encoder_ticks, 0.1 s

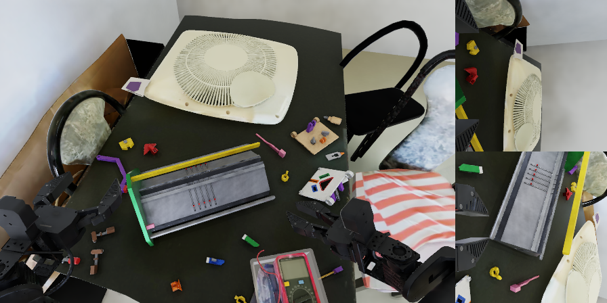R joints 20 -23 -2 -162 -19 76 15, 371 -130 119, 67 45 -58, 57 -82 3, 31. L joints 4 14 34 -143 9 62 -43, 482 338 230, 92 -27 -27, -28 -96 -1, 108. Camera 142 78 750, 57 -8 -82, -13 -99 0
2275,1786,2023,201,1835,2917,2222,31,2090,2210,2436,421,2147,2753,1558,108

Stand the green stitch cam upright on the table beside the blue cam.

2240,1779,2109,206,1838,2961,2184,31,2090,2210,2436,421,2147,2753,1558,108
